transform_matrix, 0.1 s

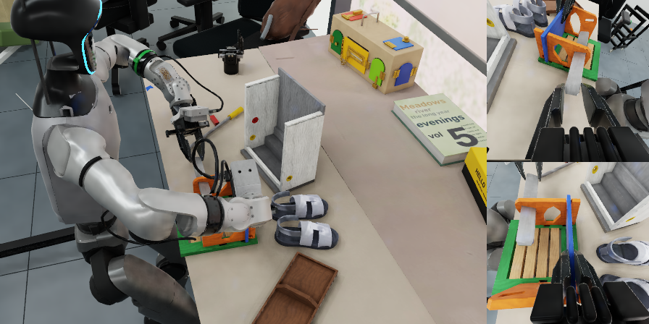R 292 -119 65, -1 73 -68, 100 1 0, 6. L 218 47 69, 13 -81 -57, -94 -29 20, 24. Camera 159 -756 767, 16 73 -67, 98 -21 0
right matrix: -0.002 1.000 -0.008 0.292 0.678 0.007 0.735 -0.119 0.735 -0.004 -0.678 0.065; gripper: 0.006
left matrix: 0.324 -0.937 0.131 0.218 -0.504 -0.288 -0.814 0.047 0.801 0.197 -0.566 0.069; gripper: 0.024

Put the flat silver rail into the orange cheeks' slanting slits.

right matrix: 0.000 1.000 -0.029 0.288 0.670 0.021 0.742 -0.114 0.743 -0.019 -0.669 0.063; gripper: 0.000
left matrix: 0.328 -0.937 0.121 0.217 -0.502 -0.281 -0.818 0.045 0.800 0.208 -0.563 0.069; gripper: 0.037
